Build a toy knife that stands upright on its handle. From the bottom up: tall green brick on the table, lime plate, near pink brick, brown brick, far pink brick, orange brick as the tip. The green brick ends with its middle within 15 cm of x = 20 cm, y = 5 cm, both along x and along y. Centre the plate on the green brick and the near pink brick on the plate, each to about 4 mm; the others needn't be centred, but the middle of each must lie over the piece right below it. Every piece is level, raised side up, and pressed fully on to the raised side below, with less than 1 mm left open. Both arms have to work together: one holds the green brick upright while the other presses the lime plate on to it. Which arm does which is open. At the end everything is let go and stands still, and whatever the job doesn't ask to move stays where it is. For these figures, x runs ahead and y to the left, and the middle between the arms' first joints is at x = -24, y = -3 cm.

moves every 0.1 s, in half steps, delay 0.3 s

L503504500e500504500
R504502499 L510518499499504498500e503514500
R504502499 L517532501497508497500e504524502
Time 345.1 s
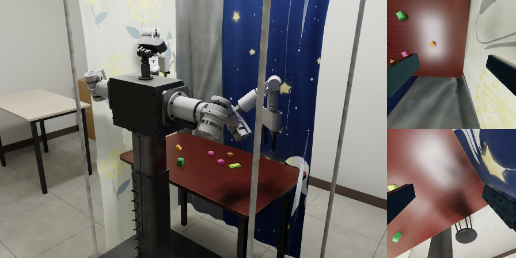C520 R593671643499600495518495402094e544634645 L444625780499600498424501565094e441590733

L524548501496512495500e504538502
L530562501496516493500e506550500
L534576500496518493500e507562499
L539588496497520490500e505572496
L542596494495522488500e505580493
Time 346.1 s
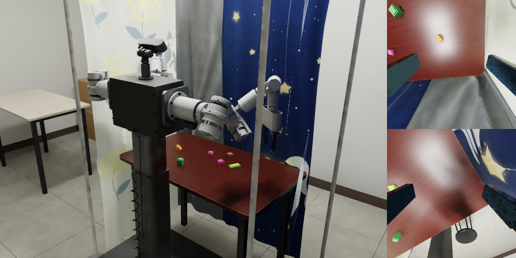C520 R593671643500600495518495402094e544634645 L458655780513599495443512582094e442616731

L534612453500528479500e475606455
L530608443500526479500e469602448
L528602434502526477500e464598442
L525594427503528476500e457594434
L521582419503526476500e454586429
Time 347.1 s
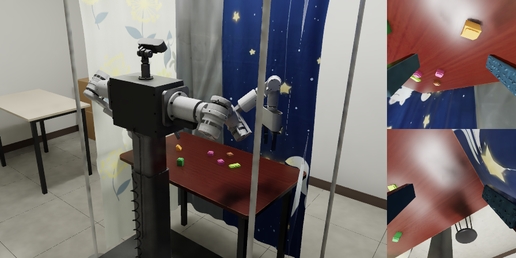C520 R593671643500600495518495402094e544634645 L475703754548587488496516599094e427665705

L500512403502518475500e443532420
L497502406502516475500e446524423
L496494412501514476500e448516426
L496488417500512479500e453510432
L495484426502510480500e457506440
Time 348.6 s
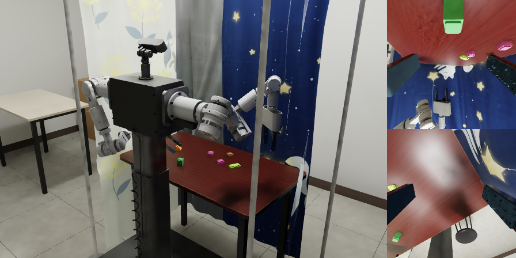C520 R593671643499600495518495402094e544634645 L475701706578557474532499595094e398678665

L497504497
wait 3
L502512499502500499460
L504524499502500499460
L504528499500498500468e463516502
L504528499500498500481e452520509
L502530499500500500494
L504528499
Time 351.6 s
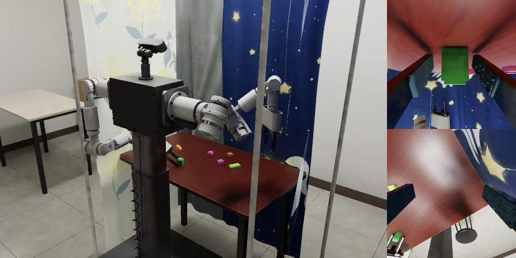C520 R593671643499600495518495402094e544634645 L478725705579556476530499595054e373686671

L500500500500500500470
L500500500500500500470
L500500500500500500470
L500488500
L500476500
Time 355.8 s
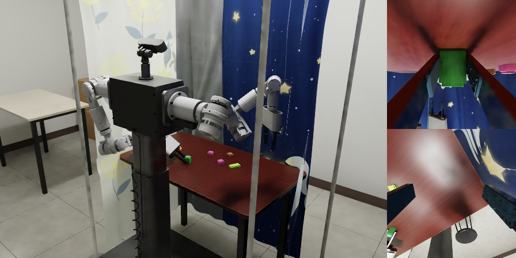C520 R593671643499600495518495402094e543635645 L489725713578556472535498594031e397682674

R534500521491500476500e492526491
R536500530491500471500e490530488
R535500541493500467500e490536485
R532502554494498465500e489538481
R526506565496496464500e488540479
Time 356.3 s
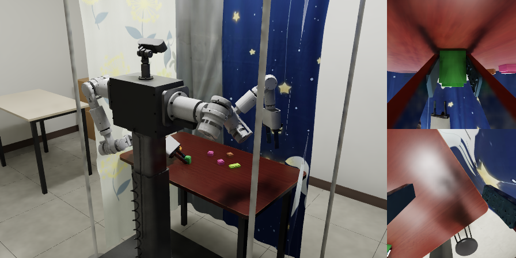C520 R599670648515598489515487402094e542639643 L489725713578556472535498594031e397682674

R513510575499492464500e485544476
R499518582502490465500e487546472
R485528588506488466500e487548469
R469538591508484469500e486546468
R452548592509482474500e486544465
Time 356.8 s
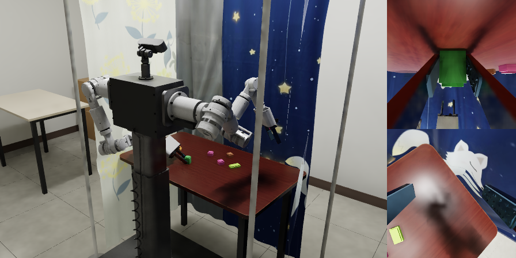C520 R605671664547587488511480403094e539649638 L489725713578556472535498594031e397682674

R436560588512482480500e486542465
R424570577513480484500e488540463
R414578565511480488500e489538462
R407584555510480494500e492534465
R404586541509480498500e492530465
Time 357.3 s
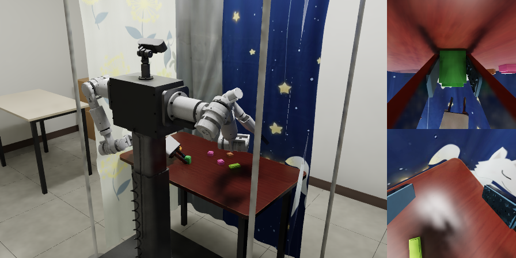C520 R593683688568573504520487403094e535661629 L489725713578556472535498594031e397682674

R408584528508482501500e493528467
R415578517508486504500e494524471
R424570506505488503500e495520475
R438558500503490503500e498516479
R456542498503492503500e497512484
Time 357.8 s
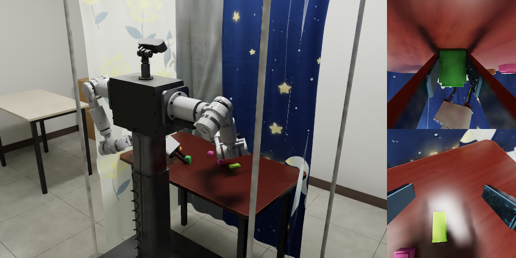C520 R569704700568569523535496407094e533669621 L489725713578556472535498594031e397682674

R476524499e499508490
R492510499e500502497
hold
hold
hold
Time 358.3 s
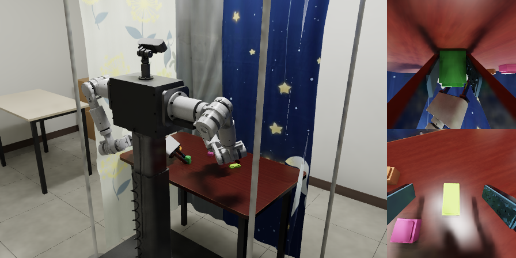C520 R557715701565570529542500409094e532673616 L489725713578556472535498594031e397682674

hold
R507510499500502500460
R514520501500502500460
R517522501500502500468
R511524501500502500481
R503526500500500500493
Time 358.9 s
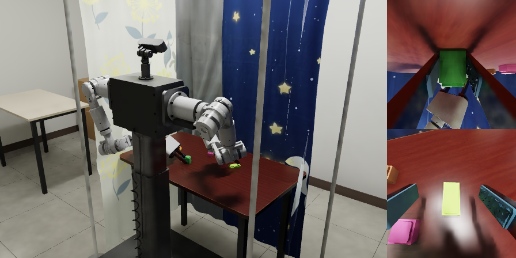C520 R558717701565570529541500409078e532673616 L489725713578556472535498594031e397682674

R500528500
R500530500
R500518500e508498501
R500506500500500500460e513496502
R500502500500500500460
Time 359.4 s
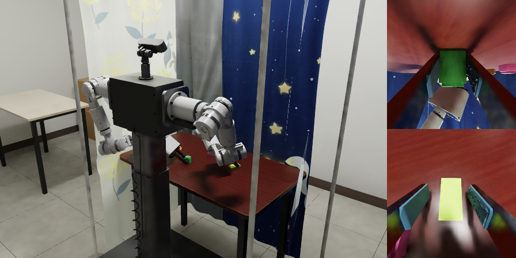C520 R559724701565571529541500409054e532673615 L489725713578556472535498594031e397682674

R500500500500500500460
R500500500500500500470
R500500500500500500470
R502500499500500500470
R500488500
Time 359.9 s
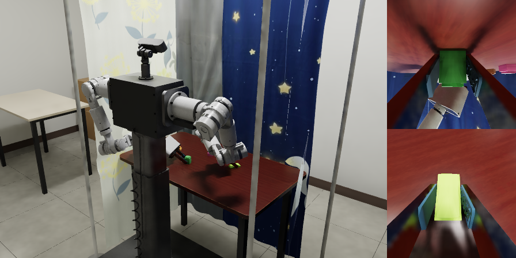C520 R559726701565570529541500409031e533673615 L489725713578556472535498594031e397682674

R500476500
R500472500
R500470500
R500470500
R500482500
R503482500
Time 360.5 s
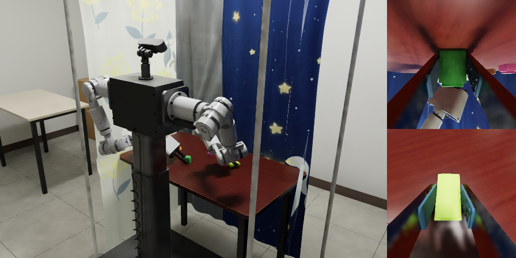C520 R559722701565571529541500409031e533673616 L489725713578556472535498594031e397682674

R500476500
R500472500
R500472500e517486511
R501472502e519484513
R503480500
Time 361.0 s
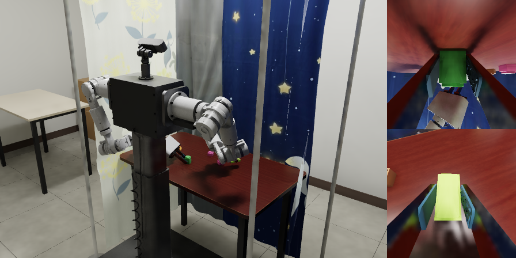C520 R559716700565570529541500409031e535672617 L489725713578556472535498594031e397682674

R500492500
hold
hold
hold
R485504504498494501490e493504498
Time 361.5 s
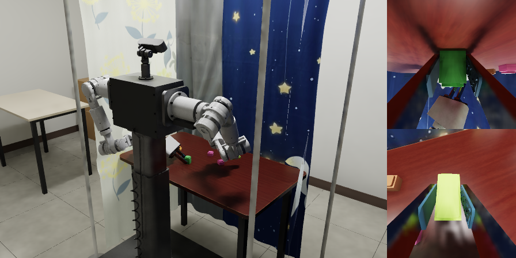C520 R559711701565571529540500408031e536670618 L489725713578556472535498594031e397682674

R442516515496478501490e471514490
R387528527494460502490e445526481
R338528534494446505490e423532474
R308516536497438505490e408532468
R297500532501436504490e401526463
R306484527503442503490e401518463
R332470521507450502490e410508468
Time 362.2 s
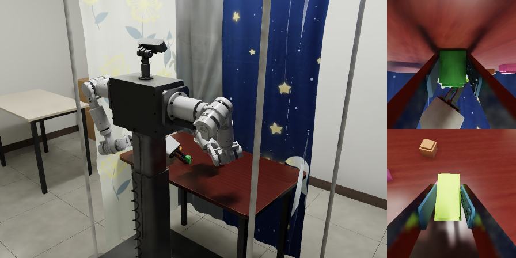C520 R533715707551573545568497427031e525674615 L489725713578556472535498594031e397682674

R371464514508464501490e431504471
R424476506506480500490e457500484
R470488502503492500490e485500494
R494498500
hold
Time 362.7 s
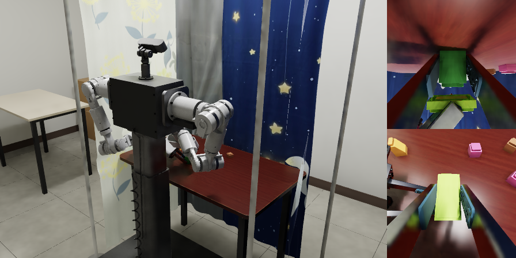C520 R492709713526571565593499464031e504678607 L489725713578556472535498594031e397682674

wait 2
R501508502e504502499
R503528503e513504497
R504532502e515506496
R503516500e507502496
hold
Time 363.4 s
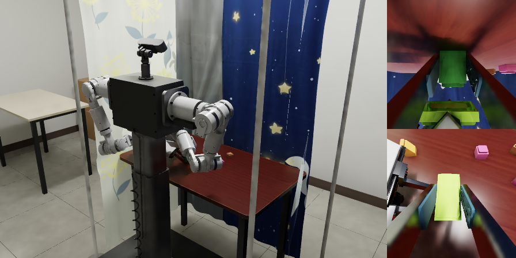C520 R489710713524571566594500466031e503678606 L489725713578556472535498594031e397682674

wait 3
R500502500
R501504502
R500506503
R498506501e517498511
Re524496513
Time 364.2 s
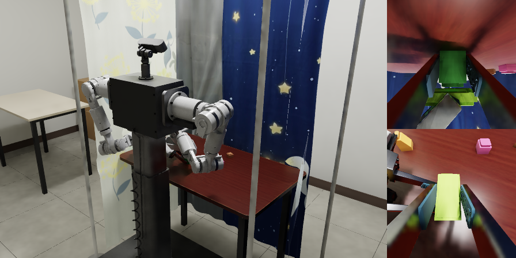C520 R490713713524571566594500466031e504679605 L489725713578556472535498594031e397682674

R501502502
R501504502
R500506500
R500506500
R502506499e518498509
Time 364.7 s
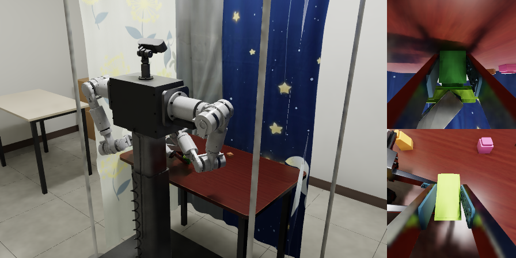C520 R489714713524571566594500466031e507678607 L489725713578556472535498594031e397682674

R500506500e520496512
R500506500
R502504499
R502504499
hold
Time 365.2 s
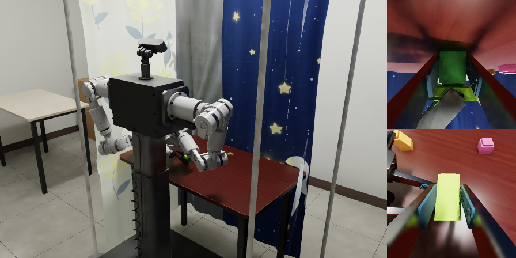C520 R489715714524570567594500466031e510678608 L489725713578556472534499594031e397682674

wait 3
R502504499
R500506497
R502504499
R504502499
R503502497e516498507
R502504496e515498508
R503504497
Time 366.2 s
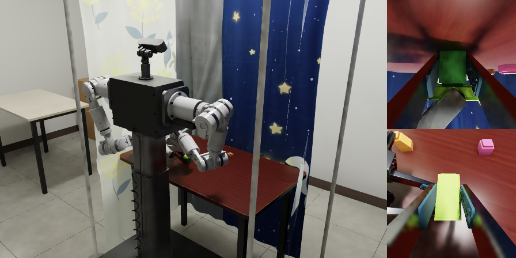C520 R490715715524569568594500467031e510678608 L489725713578556472534499594031e397682674

hold
hold
hold
R500502500
R497504500
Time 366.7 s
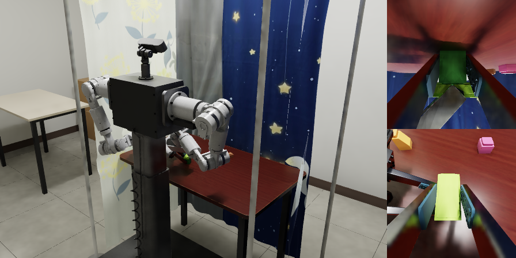C520 R490716714524570568594500466031e512678609 L489725713578556472535499594031e397682674

hold
R497502500
R497504500
Re512496508
Re512496508
hold
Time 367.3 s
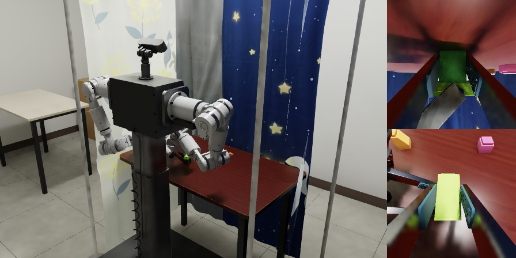C520 R490716714525570567594500466031e512678609 L489725713578556472534499594031e397682674

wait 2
R499498498
R499496498
R499498498500500503516
R500500500500500503516
R498500501498500501513
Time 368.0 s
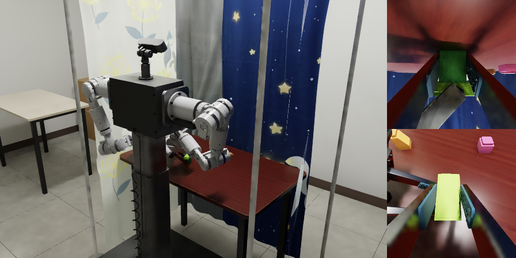C520 R490716714525570567594500466031e514677610 L489725713578556472534499594031e397682674

hold
hold
hold
hold
R500488500500500500506
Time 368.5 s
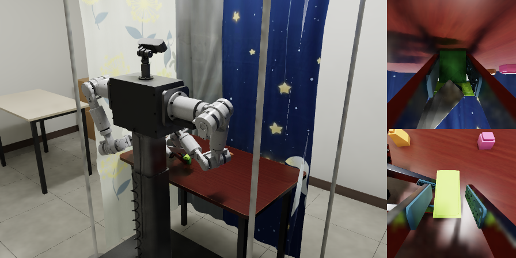C520 R490717713524571566594500466046e514677610 L489725713578556472535499594031e397682674

R500476500500500500506
R500472500
R500472500
R500476500e511490517
R500476500e513490518
R500472500
R498470501
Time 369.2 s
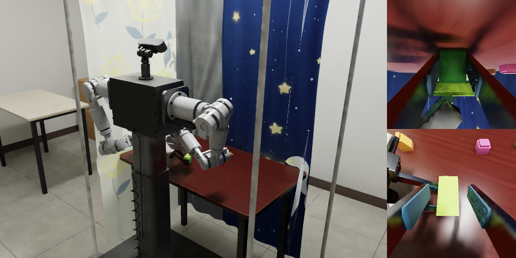C520 R490712712524571566594500466051e513677611 L489725713578556472535499594031e397682674

R498472501
R500476500
R500486500
Re509494508
Re508496506
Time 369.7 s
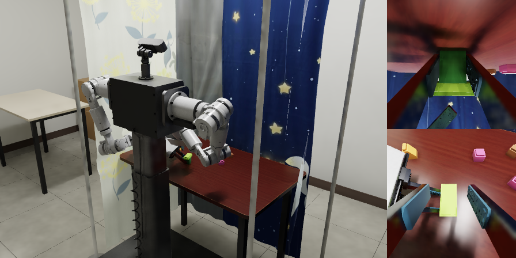C520 R490705712524571566594500466051e515674615 L489725713578556472535499594031e397682674

hold
hold
hold
R514506504500506500500e502496506
R554522512496524501500e507488515
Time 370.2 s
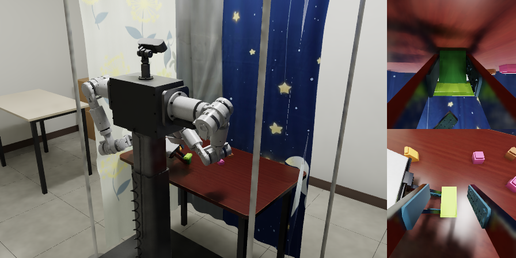C520 R490703713524571566594500466051e516673617 L489725713578556472535499594031e397682674

R605538516493544504500e512478529
R642546514491562505500e519470539
R657542504493570504500e520462546
R654532490496570501500e519460544
R635524480497566500500e517462538
R601514477498552501500e513466531
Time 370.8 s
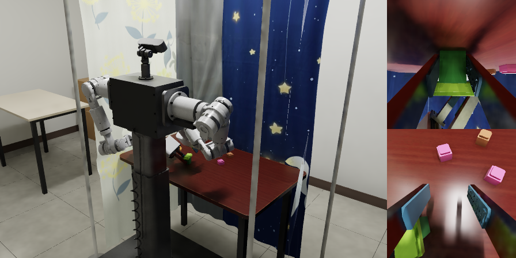C520 R513713715543576549575500434051e518669622 L489725713578556472535499594031e397682674

R560506484500530500500e510480518
R523502493500512500500e504492507
R504500499
hold
hold
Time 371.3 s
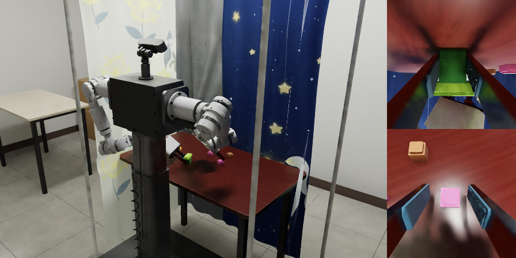C520 R540718711559577525539500408051e522661630 L489725713578556472535499594031e397682674

hold
R501504502
R501508502
R501518502
R500524500
R500524500
R498520501e507494505
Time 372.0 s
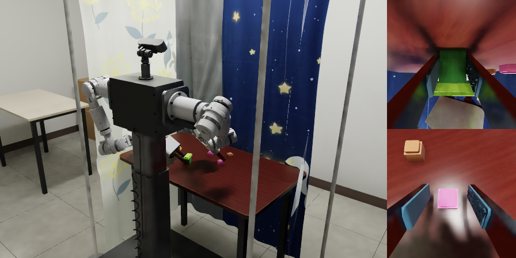C520 R541719711559577524538499407051e522661631 L489725713578556472535499594031e397682674

R500518500e507492505
R500514500
R498504501502500499460
R500500500500500500460
R500500500500500500460
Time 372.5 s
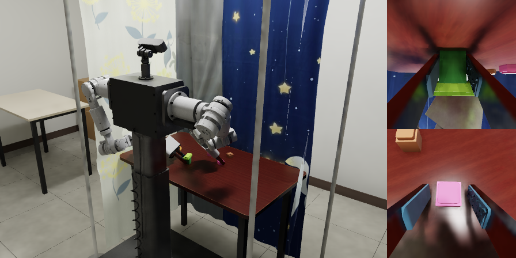C520 R540725711559577524538499407051e522661631 L489725713578556472535499594031e397682674

R500500500500500500470
R500500500500500500470
R500500500500500500470
R500488500
R500476500
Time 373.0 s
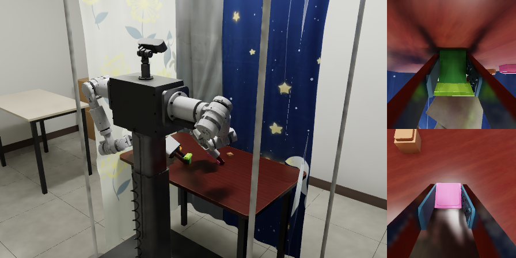C520 R540725711560577524537500407031e522661631 L489725713578556472535499594031e397682674

R500472500
R500472500
R500472500
R500478500e515486511
R500490500e512488508
R501496502
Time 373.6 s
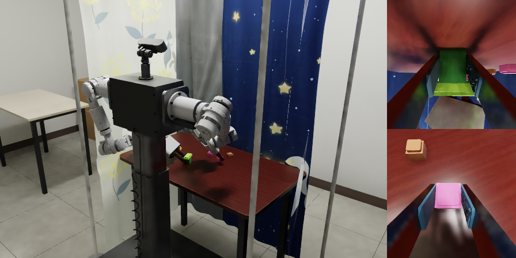C520 R540718711560576524538500407031e523660631 L489725713578556472535499594031e397682674

hold
hold
R491500502500496500490e497502500
R470500507498486501490e492508494
R439498512495472504490e483518486
R414496512494460505490e476526478
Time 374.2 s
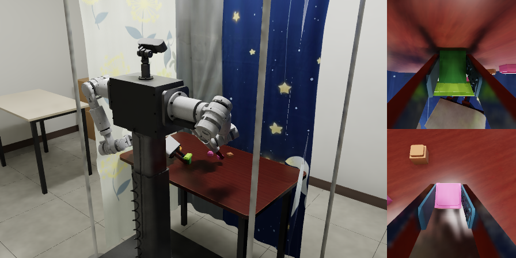C520 R540716712559577525538500408031e524659632 L489725713578556472535499594031e397682674

R394490514495450504490e474532472
R383482510500446503490e471534469
R380474504503446503490e469534466
R385466500503448500490e466530466
R398462497504452499490e467524470
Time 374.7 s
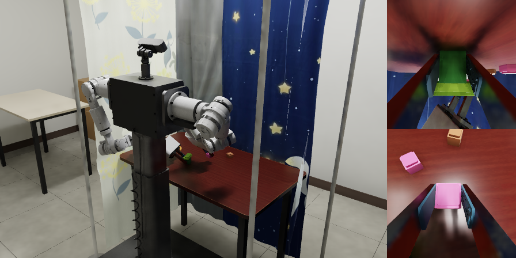C520 R520714715547579540567498426031e520664628 L489725713578556472535499594031e397682674

R414462494506460500490e472520474
R437468493506472500490e479514478
R462480495503484500490e487508488
R485492497501494502490e493502495
hold
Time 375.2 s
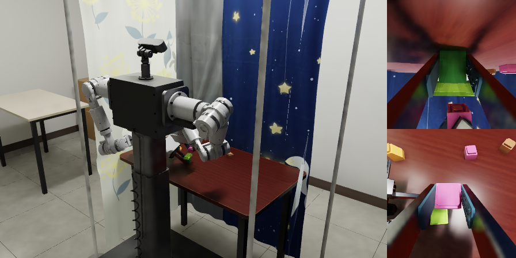C520 R494705714525577558592499461031e513670620 L489725713578556472535499594031e397682674

hold
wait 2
R498518501e498506491
R498550501500498497490e496516477
R499556498e495518473
R500530497e498510486
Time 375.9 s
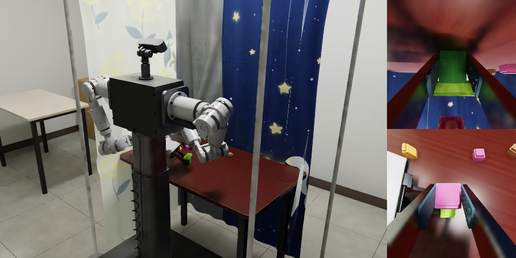C520 R490703714522576561594500466031e511672618 L489725713578556472535499594031e397682674

R502506499
hold
hold
hold
R500500500
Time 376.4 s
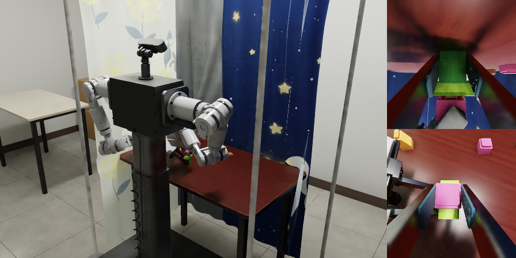C520 R490711714522576561594499467031e511674615 L489725713578556472535499594031e397682674

R500502497
R502502496
R502502499e518496509
R500504500e521496509
R501504502
R500506500
R500506500
R502506499
Re516496507
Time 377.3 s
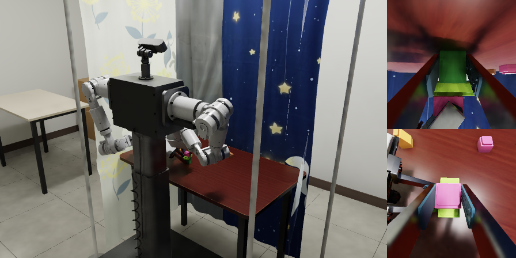C520 R489712714522576561594500467031e513674615 L489725713578556472534499594031e397682674

Re516494510
hold
hold
hold
R500500503
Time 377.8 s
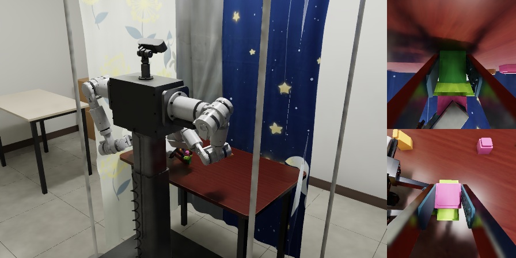C520 R490712714522575562594499467031e515673617 L489725713578556472535499594031e397682674

R501500504
hold
hold
hold
hold
R500502500
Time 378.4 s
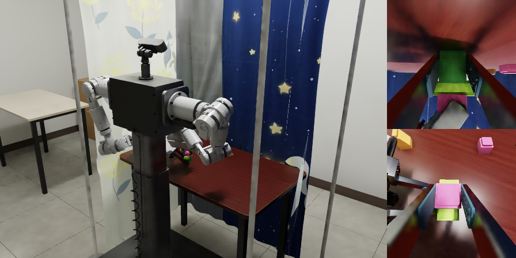C520 R490712714522576562594499467031e515673617 L489725713578556472535499594031e397682674

R499504498
R500504500
R500504500
R502504499
Re516496507
Re515494508
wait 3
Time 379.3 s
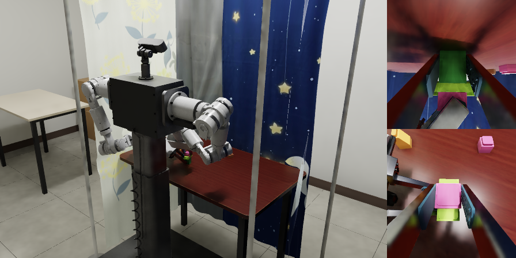C520 R490713714522575562594499467031e516673617 L489725713578556472534499594031e397682674

R500498500
R500496500
R500496500500500500522
R500498500500500500522
R500500500500500500518
R500500500500500500505
hold
